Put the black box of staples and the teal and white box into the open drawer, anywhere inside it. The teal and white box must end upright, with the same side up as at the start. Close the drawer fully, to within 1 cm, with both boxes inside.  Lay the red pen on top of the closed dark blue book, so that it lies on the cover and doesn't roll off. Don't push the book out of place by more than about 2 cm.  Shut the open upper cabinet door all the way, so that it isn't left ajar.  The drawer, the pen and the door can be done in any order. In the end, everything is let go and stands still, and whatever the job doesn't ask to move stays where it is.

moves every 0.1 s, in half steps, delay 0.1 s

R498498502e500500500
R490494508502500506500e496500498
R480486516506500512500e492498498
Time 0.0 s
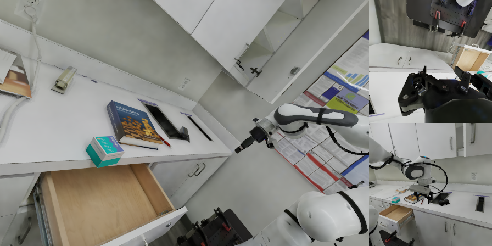C518 R622564446477596488446477419088e681460350

R468474528510500520500e488498496
R460464544514498528500e480496494
R456454558520500534500e474494492
R456446572526500536500e468492492
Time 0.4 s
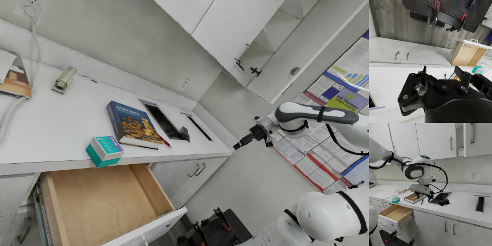C518 R615560450464593492449473418088e680460349

R460440586532502538500e464492494
R464434596536504538500e460492496
R474428606540508536500e458492498
R486426612544512534500e456492500
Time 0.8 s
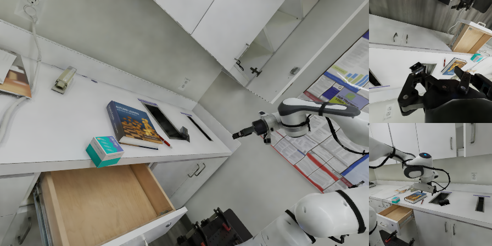C518 R609550462446584507452476416088e676459347

R498426618546514530500e456492502
R512428618548518526500e456492504
R526430618548522520500e456492508
R540436614548524516500e458494508
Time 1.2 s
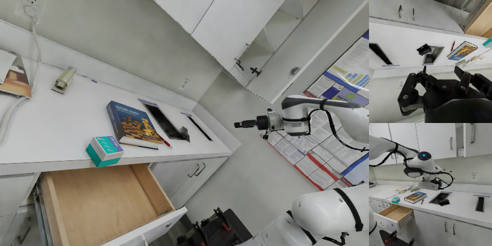C518 R609538478435569531447486417088e671458347

R552444606546526510500e460494510
R560452596542528506500e462494512
R566460586538528502500e464496512
R566468576532528498500e468496514
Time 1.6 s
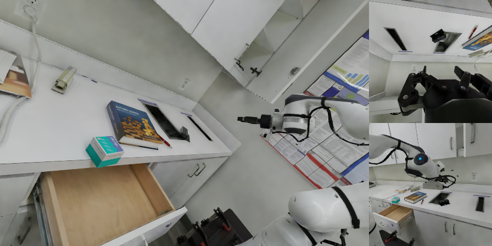C518 R616530492437556553435499424088e666457348

R564474566528526496500e472496514
R560482554524524496500e474498514
R552486544520520494500e478498512
R544492534514516494500e482498512
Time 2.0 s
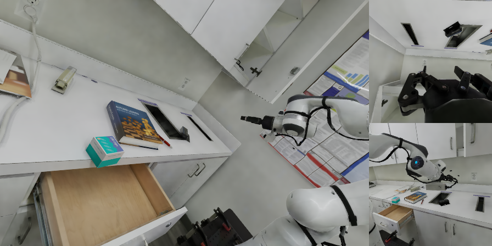C518 R625527499444549567426507433088e663457349

R532494526510512494500e486498510
R520494518508508494500e490498508
R512494514506504496500
R506494512504502496500
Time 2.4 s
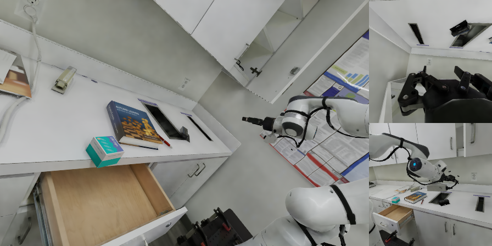C518 R628527501448548571423510437088e662457349

R506494510504502496500
R506496510504502496500
R506496510504502496500
R506498508
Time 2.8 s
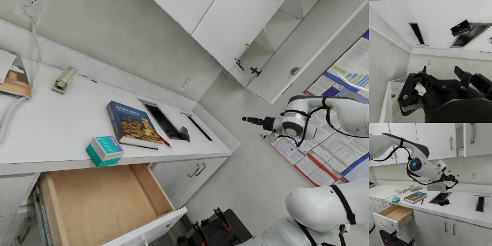C518 R628527501448547571423511437088e662457349

R504498506
R502500504
hold
hold
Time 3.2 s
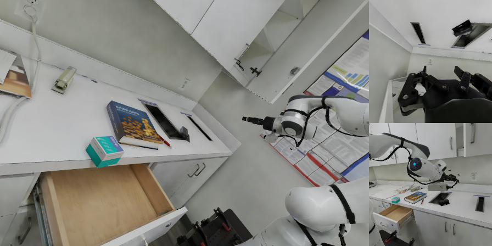C518 R629527502449547572423512438088e661457350

hold
hold
R514492512500498502460
R528486528500496504460
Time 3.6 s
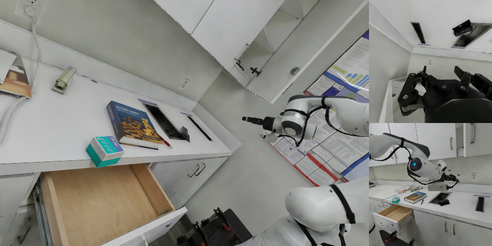C518 R629527503449547572423512438086e661457351

R552476554502494508460
R570468574502490510460
R592462598502486514460
R608456618500482516460
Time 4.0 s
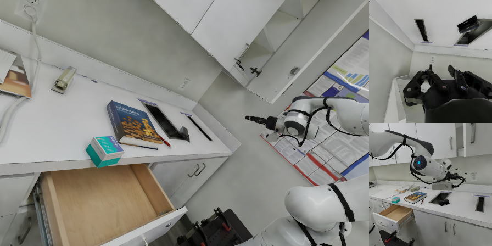C518 R638521511446543573423511437046e662457357

R616454630500482518460
R620456638498482518465
R616452642496480518474
R612450642496480518484
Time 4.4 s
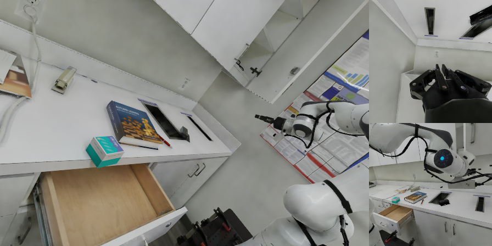C518 R657512529438534571427507432006e664459374

R588424622498478518495
R566402602500478518500
R528372568502478518500
R500352540504478518500
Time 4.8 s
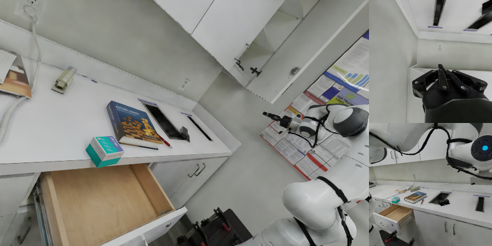C518 R669501543431527567431504427000e668464390

R474358518504482516500
R458374504502486514500
R444422496496492510500
R434462494492496506500
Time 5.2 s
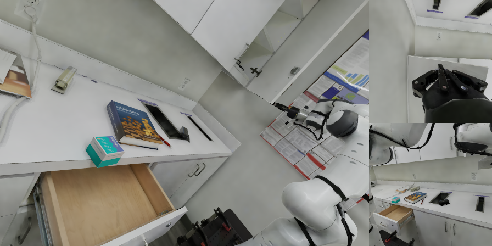C518 R667478548425518564436504423000e669467395

R432490490490500504500
R438500490490504502500
R444500484490506502500
R450502478490506500500
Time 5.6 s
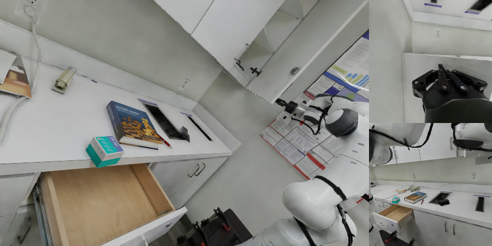C518 R659477550425518564436503423000e667466395

R440504474488508500500
R430506472488510500500
R398508474486512498500
R370508476484514496500
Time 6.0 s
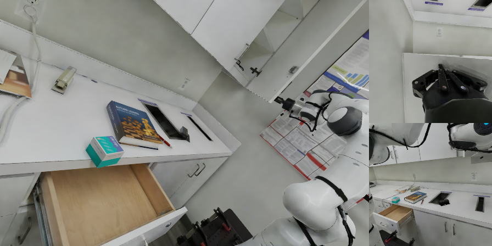C518 R652476551429518568431503427000e664465392

R350508484484514494500
R340510488484514494500
R344510498484514494500
R352510508484514494500
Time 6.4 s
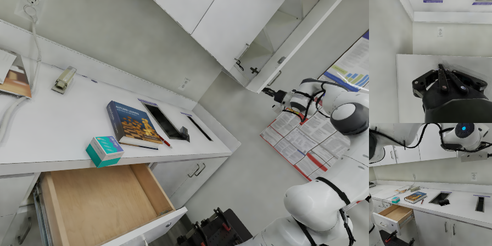C518 R634476553435522573426502433000e659463390

R364510522486516494500
R374506538488518494500
R392506552490518496500
R402504558490516496500
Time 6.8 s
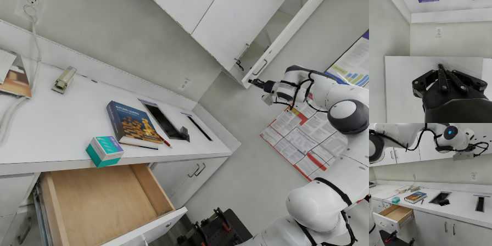C518 R614477556442528577421501439000e653464392

R418502558492510498500
R432500556494506500500
R450498546
R466496536
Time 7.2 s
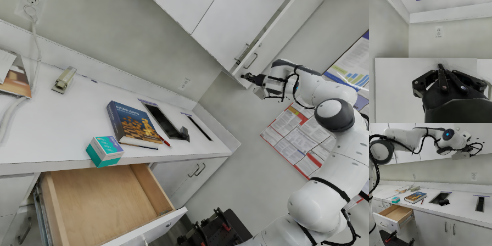C518 R601478564445530578418500443000e648469399

R476496528
R480494522
R480494518
R478496516
